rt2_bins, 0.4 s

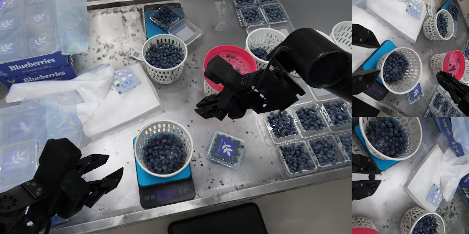R 414 105 216, 32 45 -84, 83 -55 3, 10. L 281 370 271, 41 -49 -77, -77 -64 0, 44. Camera 135 249 826, 40 -10 -91, -21 -98 1

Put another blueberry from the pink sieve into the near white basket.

0 78 189 118 134 126 122 233 128 128 128 128 128 128 145
